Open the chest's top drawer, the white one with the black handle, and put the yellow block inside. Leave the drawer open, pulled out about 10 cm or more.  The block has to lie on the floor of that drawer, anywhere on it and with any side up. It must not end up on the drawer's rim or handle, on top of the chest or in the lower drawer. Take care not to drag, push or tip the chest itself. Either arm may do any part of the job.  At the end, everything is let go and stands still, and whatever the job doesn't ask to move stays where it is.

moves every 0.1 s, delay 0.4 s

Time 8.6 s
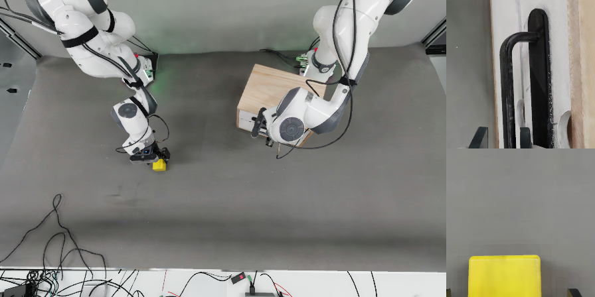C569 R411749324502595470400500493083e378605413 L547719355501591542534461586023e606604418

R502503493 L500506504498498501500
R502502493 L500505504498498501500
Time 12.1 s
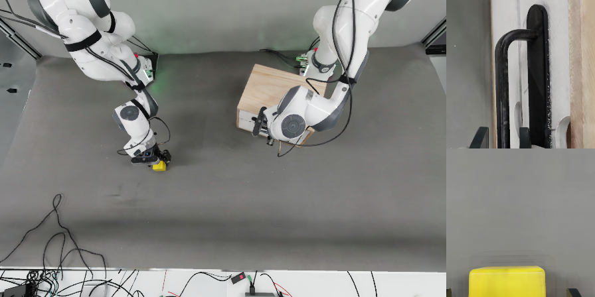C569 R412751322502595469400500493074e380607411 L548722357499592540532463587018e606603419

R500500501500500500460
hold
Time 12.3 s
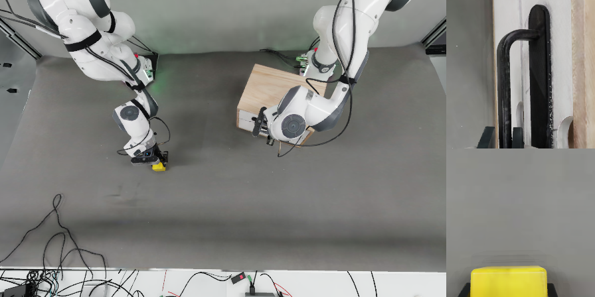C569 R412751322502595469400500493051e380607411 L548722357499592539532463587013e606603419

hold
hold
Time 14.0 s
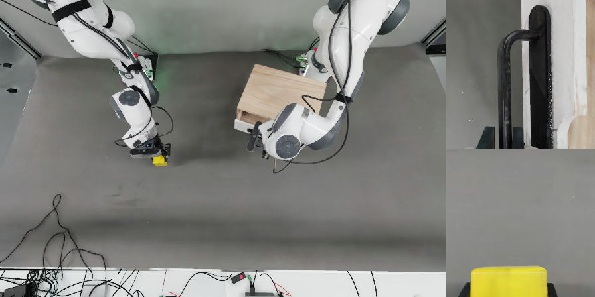C569 R421729324501595468400499494051e375598425 L542721341499591541531461587013e602614407

R513485504 L490500477
R512487503 L491500481
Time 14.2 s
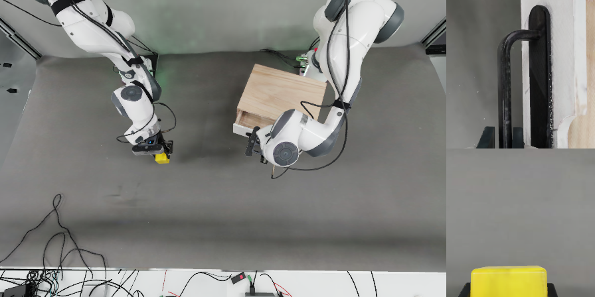C569 R424725325501595468400499495051e374597428 L540721336499591541531461587013e600618404

R510490503 L493500486498501500514
R508492502 L495500490498501500514
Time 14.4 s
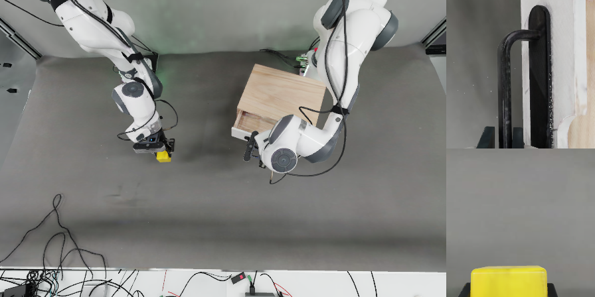C569 R427721326501595468400500496051e374596430 L538721332499591541531461587013e599622401

R507493502 L496500492498501500514
R506493502 L497500493498501500506
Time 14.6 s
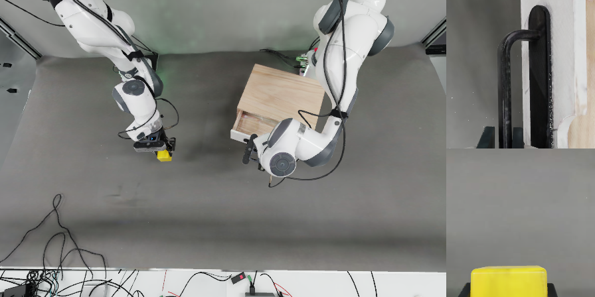C569 R428720326501595467400500496051e374596431 L537721329499591541531461587013e598625399

R506493502 L500500492
R506493502 L502499492
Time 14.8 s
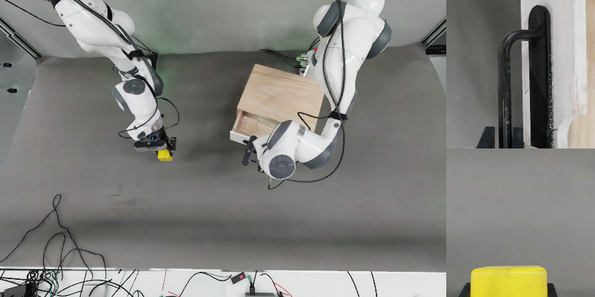C569 R428719326501595467400500496051e374596431 L537721328499591541531461587017e597626398

R506493502 L502499491
R506493502 L502499491
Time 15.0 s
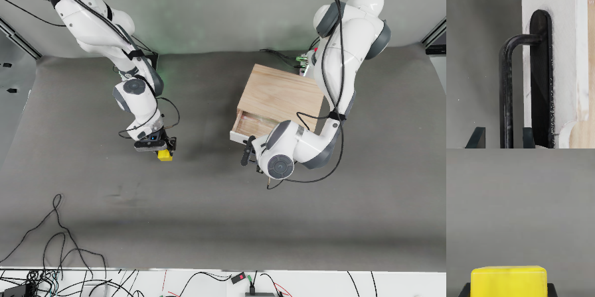C569 R428719326501595467400500496051e374596431 L536721328499591541531461587027e597627398

R505494501 L502499491
R503496500 L503500492
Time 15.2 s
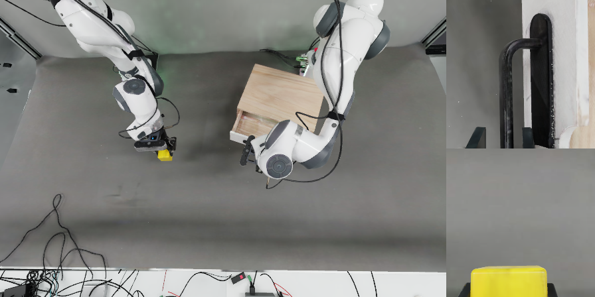C569 R428719326501595467400500496051e374596431 L535721328499591541531461587027e596627398

L503500492
L503491488
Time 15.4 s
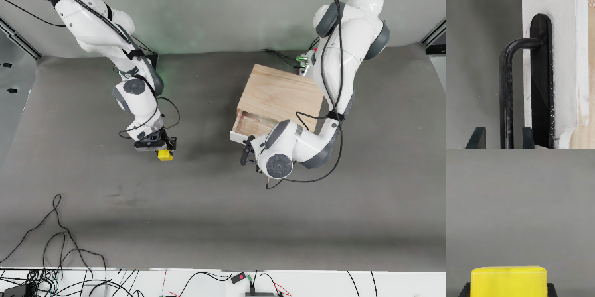C569 R429719327502595468400501497051e374596431 L535721328499591541531461587027e596627398

R498501499 L503481484
R498501499 L503470479
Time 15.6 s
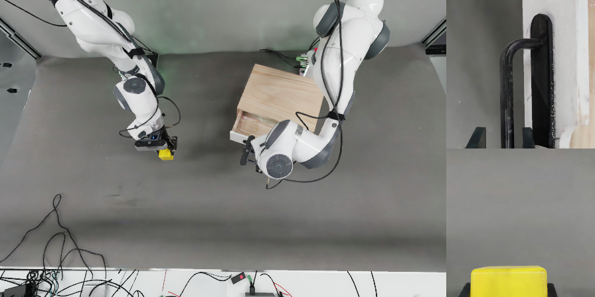C569 R430718327502595468400501498051e374596432 L535721328499591541531461587027e596627398

R498501499 L502464477
R498501499 L502472479
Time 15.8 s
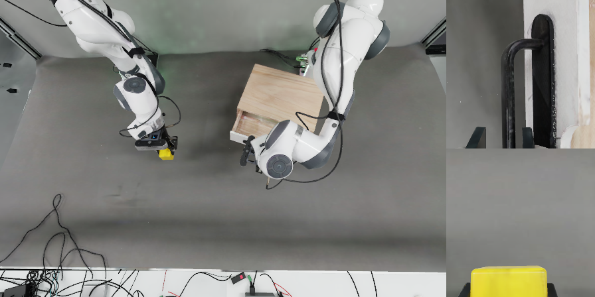C569 R430717327502595469400502498051e374596432 L535721328499591541531462587027e596627398

L501476481497501500540
L501482483495500501540
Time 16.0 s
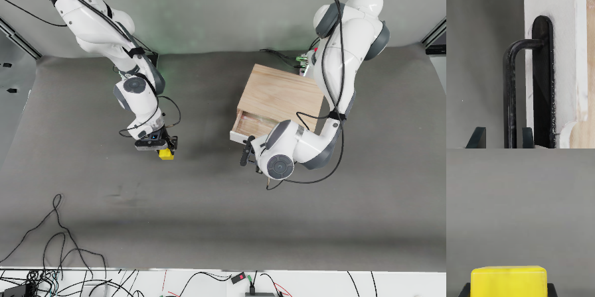C569 R430717327502595469400502498051e374596432 L535719326499591541531462587027e596628397

L501483484494500501540
L502483487494500501540
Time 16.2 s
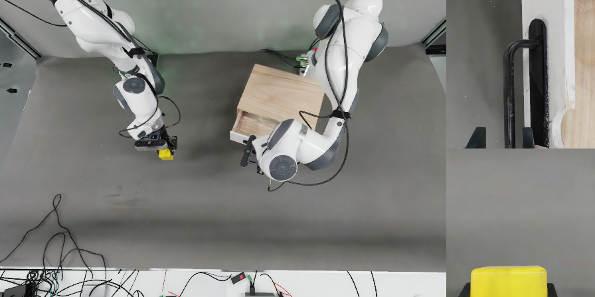C569 R430717327502595469400501497051e374596432 L535713324499591541532462587027e596629397

L503483488494500501531
L503484490495500501519
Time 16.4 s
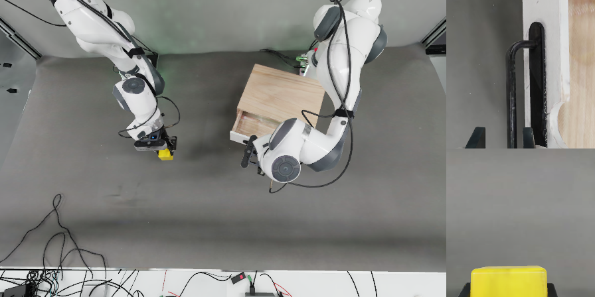C569 R430717327502595469400501497051e373596432 L535709322498592540532463587034e596630396

L504485491495500501507
L504486491495500501500
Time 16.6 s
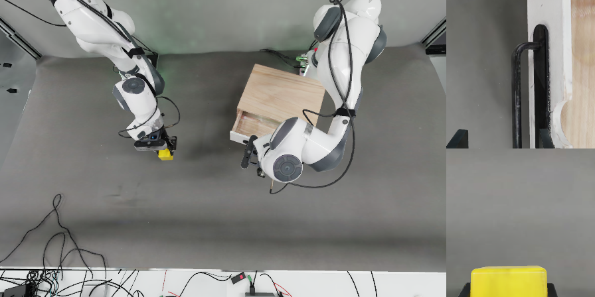C569 R430717327502595469400501497051e373596432 L535707321497592539532464588058e596630396

L504487491495500501500
L504487490495500501500
